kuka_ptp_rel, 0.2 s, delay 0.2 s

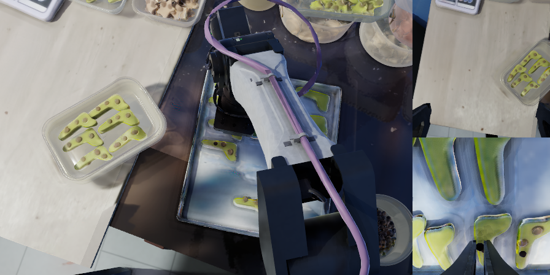R joints 24 131 99 -58 0 113, 396 -76 38, 0 0 -100, -100 -1 0, 6. L joints 13 75 91 -78 5 11, 278 300 328, 47 2 -88, 2 -100 -1, 90. Camera 156 -74 756, 26 6 -96, 21 -98 0

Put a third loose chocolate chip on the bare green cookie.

R: PTP_REL {A1 0.07, A2 0.02, A3 0.00, A4 0.02, A5 -0.01, A6 0.02}
R: GRIP(1.9)
